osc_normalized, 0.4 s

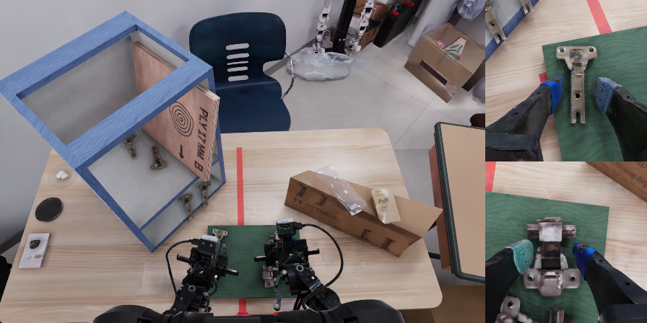R 265 -104 52, 64 7 -77, 11 -99 0, 40. L 263 76 43, 79 -22 -57, -27 -96 0, 32. Camera -2 1 925, 52 0 -85, -2 -100 -1

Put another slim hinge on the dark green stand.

[-0.046, -0.015, 0.237, 0.084, -0.102, 0.151, 0.11, -0.050, 0.042, 0.141, -0.004, -0.025, 0.185, 0.28]
